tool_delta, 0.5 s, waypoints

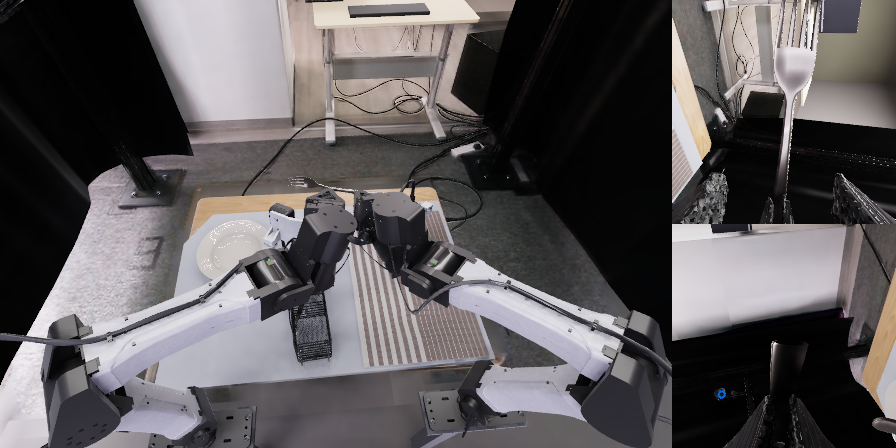R 43 489 469, -30 22 93, -3 97 -24, 10. L -20 477 435, 7 24 97, 5 -97 24, 53. Camera 815, -1 78 63, 100 1 0

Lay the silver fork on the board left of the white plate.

R499498500500500500490 L501502513499498503501
